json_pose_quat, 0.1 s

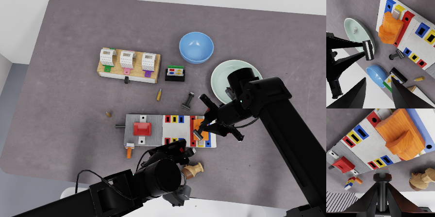R 301 -105 130, -19 52 -83, -59 -74 -33, 12. L 237 -30 181, 64 -45 -62, -19 69 -70, 30. Camera 144 5 763, 31 3 -95, 9 -100 0
{"right": {"position": [0.301, -0.105, 0.130], "rotation": [0.231, -0.917, 0.277, 0.171], "gripper": 0.012}, "left": {"position": [0.237, -0.030, 0.181], "rotation": [0.286, -0.215, 0.873, -0.330], "gripper": 0.030}}

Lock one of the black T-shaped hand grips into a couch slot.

{"right": {"position": [0.294, -0.089, 0.139], "rotation": [0.258, -0.898, 0.300, 0.190], "gripper": 0.000}, "left": {"position": [0.236, -0.030, 0.183], "rotation": [0.287, -0.214, 0.872, -0.335], "gripper": 0.029}}
